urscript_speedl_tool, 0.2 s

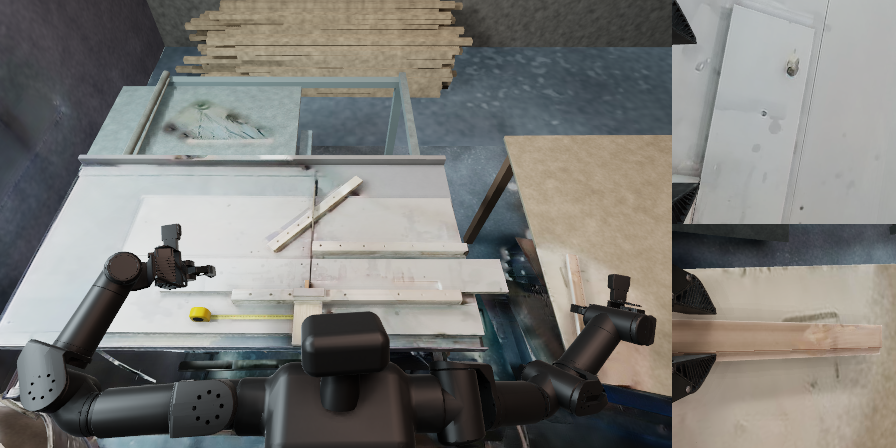R 816 1164 449, 11 87 49, 98 0 -21, 36. L -438 1026 500, -7 94 34, 98 0 19, 108. Camera 1191, 0 83 56, 100 0 0

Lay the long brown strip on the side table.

speedl(in_tool([-0.010, -0.002, 0.022, 0.00, 0.00, 0.00]), a=5) # right
rq_move(255) # right
speedl(in_tool([0.000, 0.000, 0.000, 0.00, 0.00, 0.00]), a=5) # left
rq_move(0) # left
